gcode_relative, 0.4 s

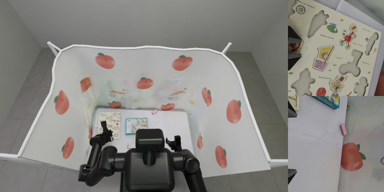R 251 -229 146, 80 12 -59, 14 -99 -1, 86. L 341 369 36, 45 15 -88, 31 -95 0, 19. Camera -112 40 1499, 51 -2 -86, -1 -100 1

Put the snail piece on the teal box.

T1 G91 G1 X0.0 Y0.0 Z0.0 A0.0 B0.0 C0.0 S85.9
T2 G91 G1 X-0.9 Y-0.3 Z-8.3 A0.0 B0.0 C0.0 S20.1
